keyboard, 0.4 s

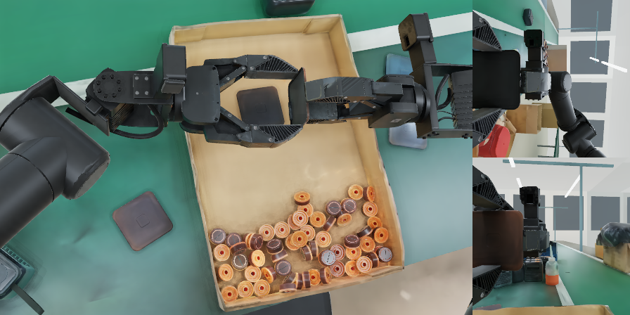R 204 650 233, -100 2 -5, 2 100 0, 74. L 204 649 235, 100 0 5, 5 -1 -100, 74. Camera 859, 18 96 23, 98 -18 0

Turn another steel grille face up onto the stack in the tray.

R> s1 x11 L> z14
